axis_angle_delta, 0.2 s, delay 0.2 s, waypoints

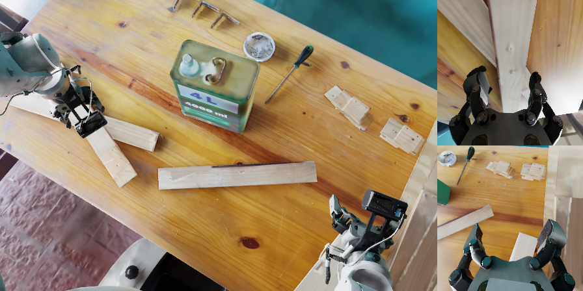R 452 -233 132, 79 15 -59, 16 -99 -3, 120. L 331 468 29, -4 -12 -99, -92 39 -1, 82. Camera 242 2 878, 22 13 -97, 50 -86 0

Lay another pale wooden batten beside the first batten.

left position: -0.4 0.2 -0.7; rotation: 0.62 0.79 0.01 0.5; gripper: 4.2
